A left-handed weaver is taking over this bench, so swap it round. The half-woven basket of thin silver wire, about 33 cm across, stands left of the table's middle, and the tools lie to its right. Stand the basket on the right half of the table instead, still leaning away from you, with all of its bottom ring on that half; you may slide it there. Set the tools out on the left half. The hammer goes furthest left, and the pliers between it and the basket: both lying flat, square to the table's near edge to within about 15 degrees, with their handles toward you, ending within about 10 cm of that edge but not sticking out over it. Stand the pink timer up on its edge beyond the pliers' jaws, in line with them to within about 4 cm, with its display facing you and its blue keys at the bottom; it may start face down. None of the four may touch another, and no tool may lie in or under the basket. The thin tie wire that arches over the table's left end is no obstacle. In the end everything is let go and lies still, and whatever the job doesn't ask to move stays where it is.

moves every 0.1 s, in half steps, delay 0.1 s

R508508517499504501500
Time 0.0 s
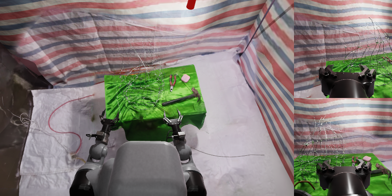C568 R542766338485525596599501516088e570744177 L441769338513527595599501486088e414743177

R517516534497508500500
R525524551496512501500e506536552
R526530558496514501500e511538562
R523528555496512501500
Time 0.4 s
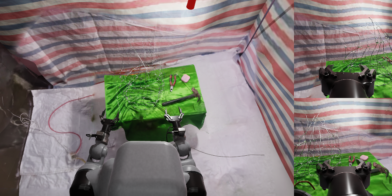C568 R547769347493527596600501507088e569750185 L441769338513527595599501486088e414743177

R522530557494512503500
R526530561494514503500
R528532563496514501500e508530571
R516522540496508501500e526512547
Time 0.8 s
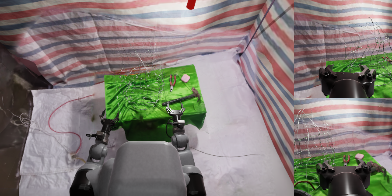C568 R552774357500529596600503499088e567756195 L441769338513527595599501486088e414743177

R516522540496508499500
R522526551494514500500
R525532563493516501500e496522574
R515522541496508501500e519508551
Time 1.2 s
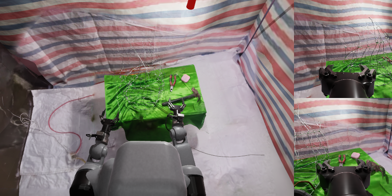C568 R557779368510533594599504488088e567761208 L441769338513527595599501486088e414743177

R518522541496508499500
R525528551494514500500
R525530563493514501500e496512576
R516522540494508500500e519502554
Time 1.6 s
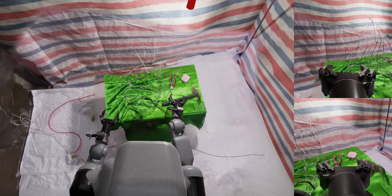C568 R562783378517536592598504480088e567763220 L441769338513527595599501486088e414743177

R519520540496510499500
R523528553493514501500
R526530564491516503500e495502583
R519520540494510500500e518494558
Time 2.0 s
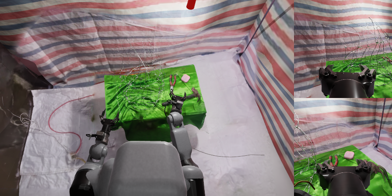C568 R566787386524539589596504473088e566764230 L441769338513527595599501486088e414743177

R521518541493510499500
R525526551490514501500
R528526565490516504500e490488588
R524520538494510503500e513486560
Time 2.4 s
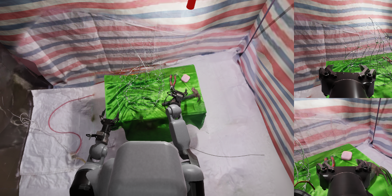C568 R571792397532546583593503462088e565763245 L441769338513527595599501486088e414743177

R525518540493510501500
R528528551489516503500
R529524564487518504500e486472597
R522518540491512503500e511474565
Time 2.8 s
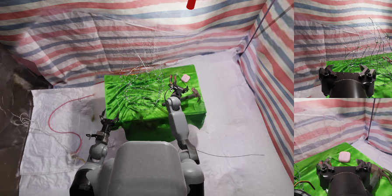C568 R575796407539551577588503453088e564760259 L441769338513527595599501486088e414743177

R526518536492510500500
R524526538489510503500
R522520543489510503500
R522518534491510503500e502466559
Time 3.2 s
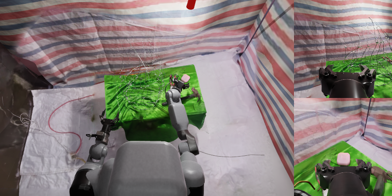C568 R580799415543556571585501448088e563754272 L441769338513527595599501486088e414743177

R517516520493508501500e512472541
R515512516
R513514513497502500500
R510516510
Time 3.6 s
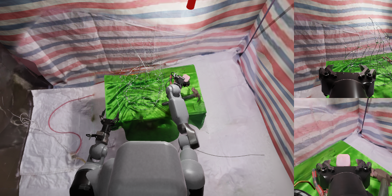C568 R583802419545559567583500444088e564750279 L441769338513527595599501486088e414743177

R506512511
R504512510499502501500e511482520
R504512510e512480521
R510508510
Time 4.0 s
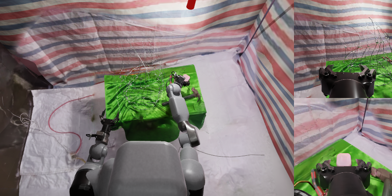C568 R583804421545560566583501444088e564748282 L441769338513527595599501486088e414743177

R508508506499502499500
R504504501
hold
hold
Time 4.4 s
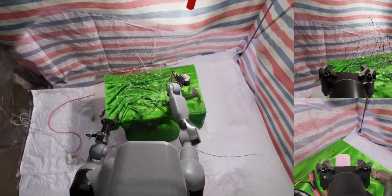C568 R585805422546560566582500443088e564746284 L441769338513527595599501486088e414743177

hold
R506516509
R513532519
R518542519
R521544516
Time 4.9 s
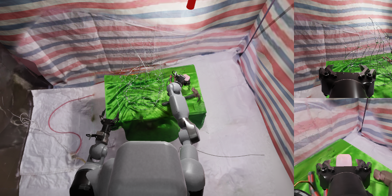C568 R586809425546560566582501443088e562743287 L441769338513527595599501486088e414743177

R517536514
R515530510497498500500
R511522509e497478523
R511518506
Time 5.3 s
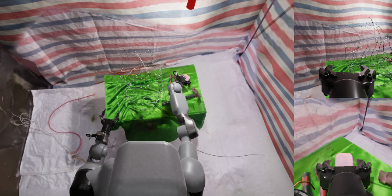C568 R588815428545560566583501444088e560739292 L441769338513527595599501486088e414743177

R508508503500500497460
R504504499499500499460
R499502499500500500460
R499502499500500500460
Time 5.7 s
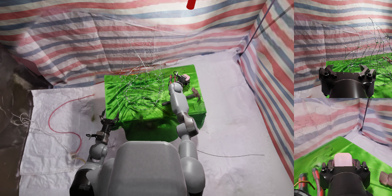C568 R589816428545560566583500444063e560738294 L441769338513527595599501486088e414743177

R500502500500500500460
R500502500500500500460
R499490499
R499476499
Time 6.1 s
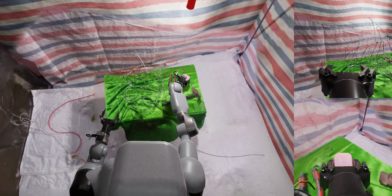C568 R589816428545560566583500444063e561738293 L441769338513527595599501486088e414743177

R499456501500498503490
R500444500500496506490
R499446499500490508490
R494456497498486510490
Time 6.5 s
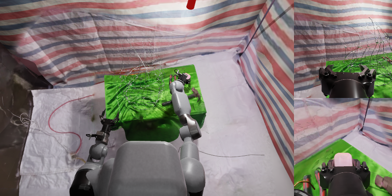C568 R589807427541563566585501447063e566740290 L441769338513527595599501486088e414743177

R497474497499492507490e537500486
R499488501e518496496
R499496501
R500496503
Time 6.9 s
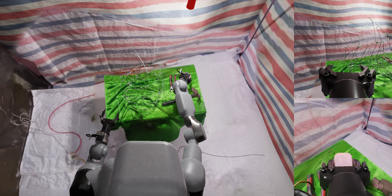C568 R588805426537565567586503449063e571741287 L441769338513527595599501486088e414743177

R500496503
R500496503
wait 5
R499490499500494506490 L521500504501504499500
R496480496498488510490 L541502508501510496500
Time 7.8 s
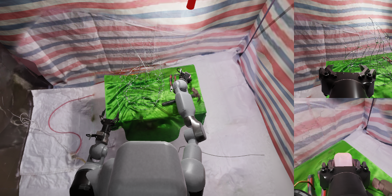C568 R587804427534565568587505451063e573740287 L442769338514526595599501485088e414743178

R501480493497484514490 L562504512503516492500
R497488491496480516490 L571504515503516492500
R499492490497482514490 L568504512501516493500
R499492487497484514490e553480485 L569502514504516493500e483516534
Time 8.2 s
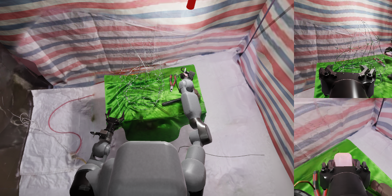C568 R587801426521569569591512461063e580739284 L453770340524524594597497476088e413746182

R495494483496482516490e555476485 L571504515504516493500e485518537
R497490483494482514490 L578508514503516492500
R496490490498488510490 L549504508501510496500
R493488487498488510490 L548504509501510496500
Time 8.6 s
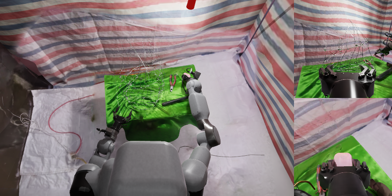C568 R586800423504572569594521472063e590735280 L467770343536520591593493465088e412750189

R488490479496484516490e547470488 L563502513503514494500
R492490472494484517490e557460487 L576504515503516492500
R502490482496490507490 L549502510503510494500
R489486477497488508490 L549502510501510496500e495514532
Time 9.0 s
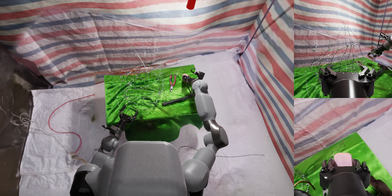C568 R585798418491574567593530480063e598730278 L479771346544517588590490457088e413754195

R476484467496484516490 L564502511503512494500e495518541
R488482459496484518490e555456479 L576502512503514494500
R496490473497490508490 L549506508501510496500
R490486470497490508490 L549502510501510496500
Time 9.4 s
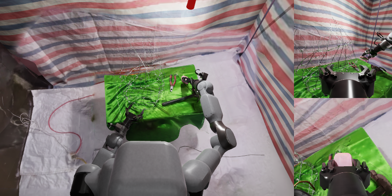C568 R582795412477574563591539488063e606724275 L491771347552513584585487450088e414757202

R474480459497486517490 L562504512503512494500
R485476450496484518490 L578502514501514493500e508520554
R492484469496490510490e534450492 L551506509501510496500e494510542
R486484466496490510490 L551502509503510497500
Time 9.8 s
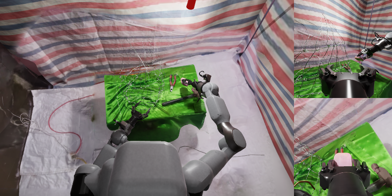C568 R578791404463572559587549495063e613716272 L503771350559510580581485443088e416761209

R474478453496486516490 L562506512501512496500
R481476443496484518490 L578502514501514493500
R488484464498490510490 L548502509501508496500e499508542
R485486464496490510490 L548502509501508496500e495506547
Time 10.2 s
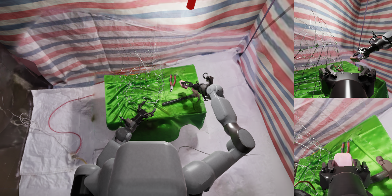C568 R574787397451569554582557501063e618708270 L513772352564507576576483438088e418763217

R472478452494488517490e520456492 L564504511503512497500
R482474445496486518490 L578504514503516494500
R489486463497490511490 L551502509501510496500
R486486466497490511490 L548504509500508497500e502502548
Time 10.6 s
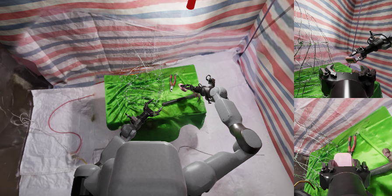C568 R570782388440564548575566506063e621701268 L525772354570504571570482431088e420764226

R476478456496488518490 L564504511501512496500e504502561
R484478449494488520490 L576504512504516496500
R490488467496492510490 L548506509501508499500
R492488472496492510490 L548504509500508497500
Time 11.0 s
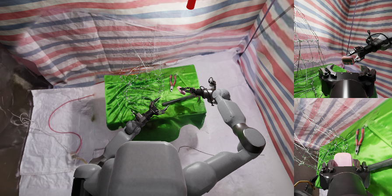C568 R566778380429558541566574510063e622695268 L536773356575501566565481426088e423765236

R485482467496490516490e498474513 L552502511501508496500e508496557
R492488469494490514490 L552500513501508496500e503494564
R496492476497492511490 L544506508501508501500
R495494486499496507490 L531504506501506501500
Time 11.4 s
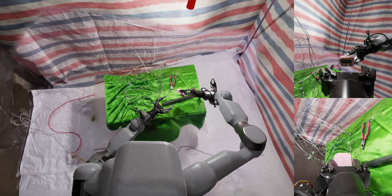C568 R563775373420550534557581513063e622691269 L546773359579499562560480423088e425765245

R496496484497496506490 L527500505
R495496483497496506490 L521502507501502499500e495492535
R497496489497496506490 L520500509e490490541
R496494490499496507490e494484514 L517504506
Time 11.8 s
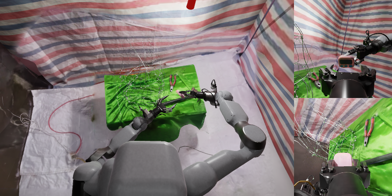C568 R562774370418548531553584513063e622690270 L550773360580497560559480422088e427764250

R497498491 L516502504500504500500
R499498490499498504490 L516502504
R494494491499496504490 L515498507e495490530
R499500493e494486514 L513500504e488488531
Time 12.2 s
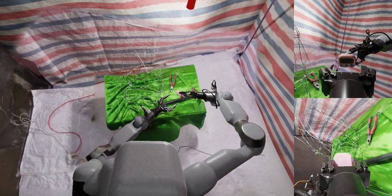C568 R561772368415544529550586514063e621688272 L554773361580497559558479421088e427763254

R499502496e494486514 L506502500
hold
hold
hold
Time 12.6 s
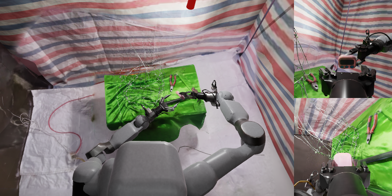C568 R562773368415545528550585514063e621687273 L554773361581497559557480420088e426762258

hold
L518500510499500499500
L531498517499500496500
L537494517
L528500514e515490536
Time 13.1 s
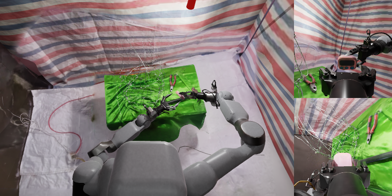C568 R561773368415545528550586514063e621687273 L558773364581496559557478421088e429761260

L524500513499500499500e505486537
L520500509
L515502507
L514498506
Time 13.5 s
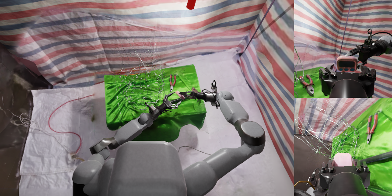C568 R561773368415545528550586514063e621687273 L562773366581496559557478421088e431760266

L514498506e500488528
L514498506e498484533
L514500506
L507502504500502500460
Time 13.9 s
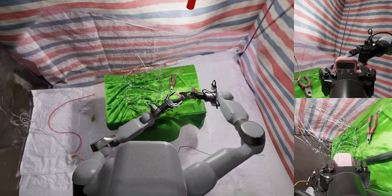C568 R561773368415545528550586514063e621687273 L564773368581496559557478421088e432758269

L504500501501500499460
L503498500501500499460
L503500500500500500460
L503500500500500500460
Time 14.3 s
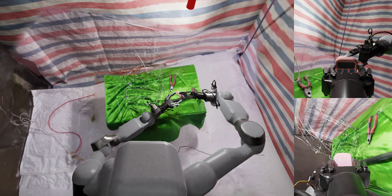C568 R561773368415545528550586514063e621687273 L565773368581495559556477421070e432758270

L503500500500500500460
hold
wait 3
R499500499500500503526
R499500499500500503526
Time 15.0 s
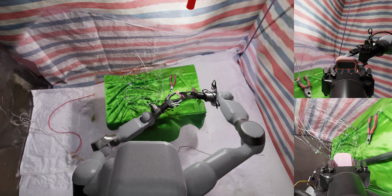C568 R561772368415544528549586514064e621687273 L565773368581495559556477421070e433758270

R500500500500500500522
R503502503500500500507
R504502501
R506502503
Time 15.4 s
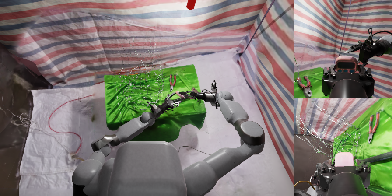C568 R560772368414543527548587514087e621687274 L565773368581496559556477421070e433758270

R507504501
R506504503
R524496496
R543486492501502496500
R558490508504506487500
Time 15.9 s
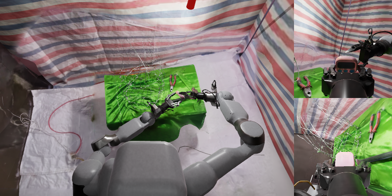C568 R563771367414544527548586514087e621686273 L565773368581496559556477421070e432758270

R556496523504508482500 Le488490517
R528516543507508476500e494474514 L485500490e470490512
R512532558509510472500e487478527 L469502480500500503490
R498530544506504477500 L471504481
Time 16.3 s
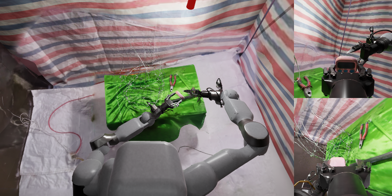C568 R571773373423554534561578514087e622683272 L563773367581496559557478421070e430757271

R492526544506504480500 L459504475497496503490
R497536554507510476500 L442506472496494504490
R487532555506508477500 L435508471494494506490e434492475
R481528555504506479500e473492541 L435506474494492506490e435490474
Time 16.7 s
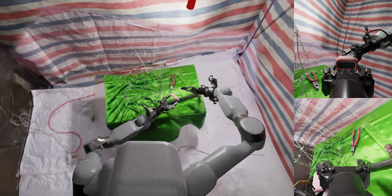C568 R569781384436565540574566513087e618682279 L552775362578500563561477424070e418756266

R485532559506508477500e468492545 L434504472493492507490
R488536559507508476500 L432508471493492507490
R497524537504504484500 L454502481496494504490
R495522535502504484500 L452502485497492506490
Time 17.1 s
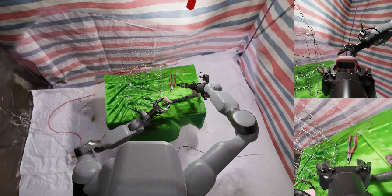C568 R564787394446572544583555512087e612681287 L539776358574507567566478429070e407754261

R499530548502508479500 L438504485496490507490
R482532554502508476500 L425510481491490508490
R488520537502506484500 L451504487494494506490
R497510528504506484500 L453500490496494504490e474494467
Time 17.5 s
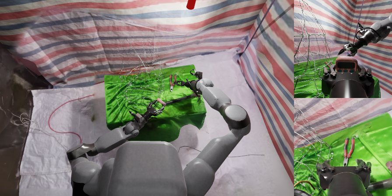C568 R561793401458578546590543509087e606682293 L528778355569513571572479434070e399752255

R507514530504508479500 L439506489496490507490e467490460
R488516528503506477500e466492531 L422512489494488508490
R487508521502504484500e471490525 L449506491494492506490
R497508517502504484500 L449506494494492506490
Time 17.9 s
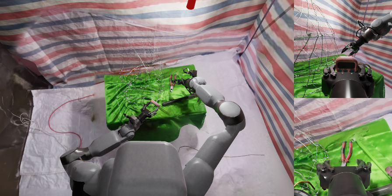C568 R560796406471582549595530505087e601682298 L516780353564520574577480439070e392749249

R505512520503508477500 L439508492494492506490
R495510524505508476500 L424514493494490508490
R490506515503504486500 L449508497496492507490
R500508514503504486500 L451508498496494507490
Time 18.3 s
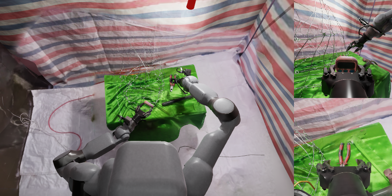C568 R559798410484585551599517502087e595681302 L504782352558526577581482445070e386745245

R507512518503508480500 L439512498494492506490
R497516520503508480500 L422518500494488508490e469478466
R500510514502504487500 L451510498496492507490e483488472
R508514514503504492500 L448510501494492506490
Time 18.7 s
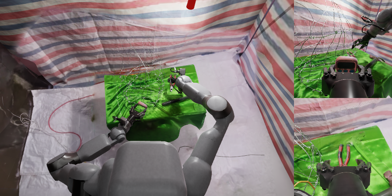C568 R557800412496585552600506499087e589683306 L493785352552531579585484450070e381741241

R514522517503506492500 L436512503494492506490
R507530516502504490500 L422518506494490508490
R507518513501504493500 L450512504496492507490
R513504510 L450512506496492507490
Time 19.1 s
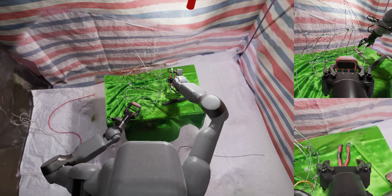C568 R558805414501585552600501497087e586686308 L482787353546536581588486455070e377738239

R513498507 L441516508496492507490
R511498506 L424520510494490508490
R510498504 L448514506496494507490
R508500503 L448516509496492507490e492492486
